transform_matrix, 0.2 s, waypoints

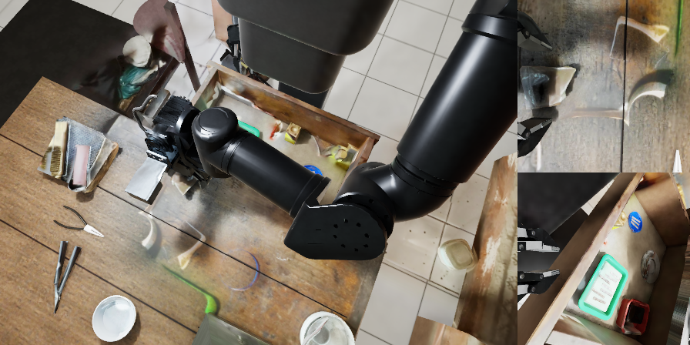R -151 -177 -70, 56 37 -74, 55 -84 0, 26. L 233 -140 17, 18 0 -98, 1 -100 0, 87. Camera 340 100 691, -27 -13 -96, -43 90 0
right matrix: 0.621 0.550 0.559 -0.151 0.406 -0.835 0.371 -0.177 0.671 -0.004 -0.742 -0.070; gripper: 0.026
left matrix: 0.983 0.012 0.182 0.233 0.013 -1.000 -0.001 -0.140 0.182 0.004 -0.983 0.017; gripper: 0.087

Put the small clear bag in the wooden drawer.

right matrix: 0.621 0.551 0.557 -0.150 0.406 -0.835 0.371 -0.177 0.670 -0.004 -0.742 -0.070; gripper: 0.027
left matrix: 0.983 0.013 0.184 0.233 0.013 -1.000 0.001 -0.139 0.184 0.001 -0.983 0.015; gripper: 0.086
